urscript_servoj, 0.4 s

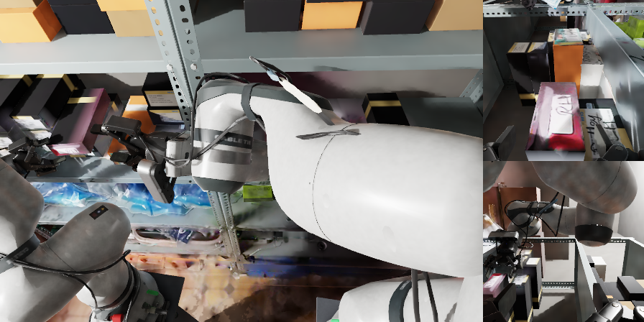R joints 17 -15 45 -139 143 130 128, 220 304 344, 2 100 0, 0 0 100, 89. L joints 62 41 12 -105 -63 65 -117, 362 637 100, 58 -81 1, 1 -1 -100, 89. Camera -114 -64 796, 57 13 -81, 15 -99 -5
servoj([0.3015, -0.2705, 0.7833, -2.4216, 2.4965, 2.2770, 2.2261]) # right
rq_move(0) # right
servoj([1.0847, 0.7225, 0.2135, -1.8259, -1.1060, 1.1284, -2.0341]) # left
rq_move(1) # left

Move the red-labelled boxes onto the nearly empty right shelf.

rq_move(1) # right
servoj([1.0757, 0.7369, 0.2016, -1.7996, -1.1267, 1.1385, -2.0568]) # left
